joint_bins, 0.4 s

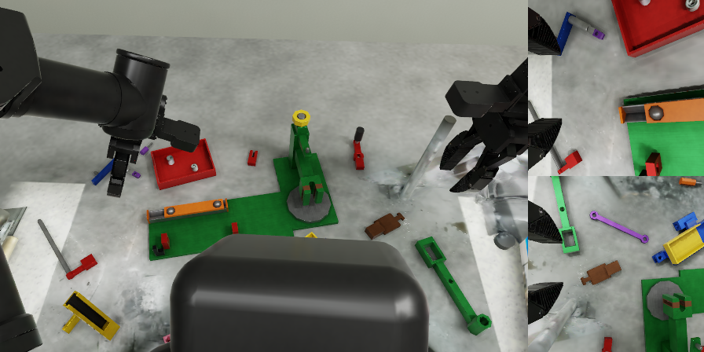R joints -91 -72 84 -106 -15 25 86, 441 -311 211, -4 25 -97, 99 16 0, 44. L joints -124 26 -150 -95 45 49 -51, 487 349 108, -5 38 -92, -100 -7 3, 73. Camera -20 18 833, 59 2 -81, 4 -100 0

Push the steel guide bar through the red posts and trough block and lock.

128 128 128 128 128 128 128 109 162 104 129 162 182 195 139 179
